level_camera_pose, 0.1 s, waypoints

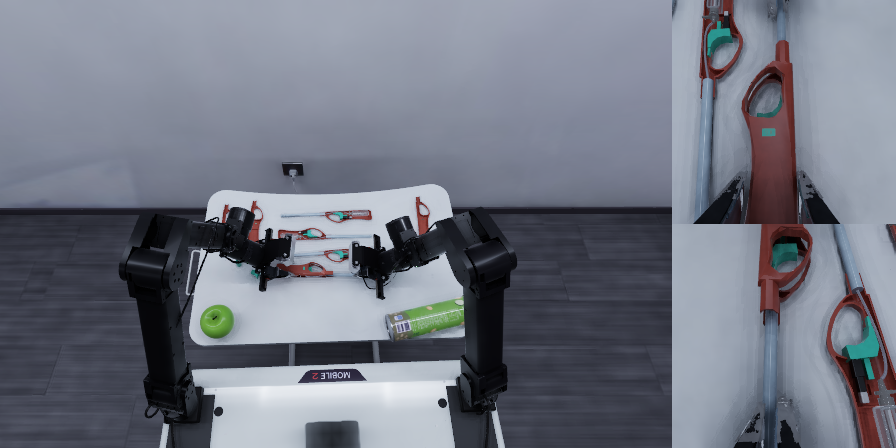R 49 983 409, -71 70 0, 0 0 100, 8. L -129 964 419, 71 70 -2, -2 -1 -100, 29. Camera 996, -1 87 50, 100 1 0
R512746352429570500500500600008 L468741355571570498498499400029

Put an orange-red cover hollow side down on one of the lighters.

R512746352429571500500500600002 L468742355571570499499499400016
